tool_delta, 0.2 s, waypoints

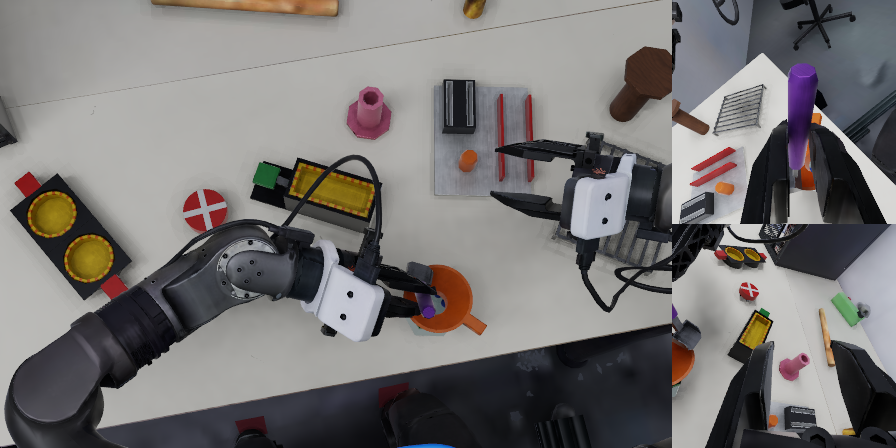R 154 729 252, -91 32 26, 5 -54 84, 33. L 78 783 148, 91 39 -12, -29 43 -85, 13. Camera 958, 0 96 27, 100 0 0

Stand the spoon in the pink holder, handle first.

R505497548516486565501 L454495480519474555487
